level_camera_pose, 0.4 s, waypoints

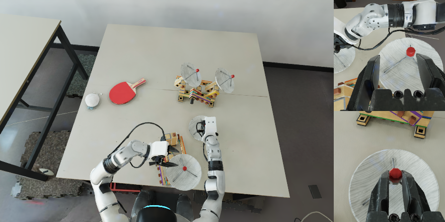R 211 932 416, -4 51 86, 100 -1 6, 16. L 46 761 193, 91 41 -10, -10 -2 -99, 49. Camera 1050, 1 88 47, 100 -1 0
R553733354496551586600499506016 L512690298591541490490498401049

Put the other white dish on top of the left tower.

R540703349490552585599501511000 L503694312596506528528506404050
